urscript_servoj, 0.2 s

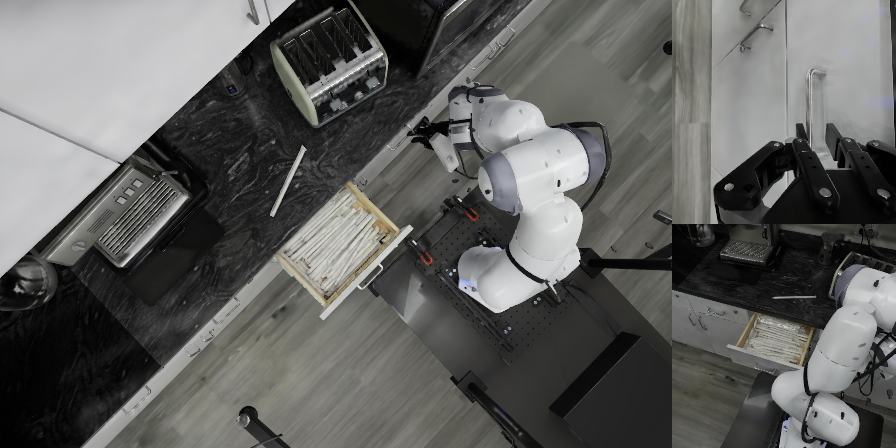R joints -15 27 -15 -138 100 138 -39, 463 -165 -101, 55 36 -76, 81 1 59, 26. Camera 342 318 1239, 7 -6 -100, -70 -72 0
servoj([-0.2619, 0.4710, -0.2547, -2.4125, 1.7487, 2.4002, -0.6854])
rq_move(180)

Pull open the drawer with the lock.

servoj([-0.2552, 0.5135, -0.2388, -2.3794, 1.7732, 2.4123, -0.6938])
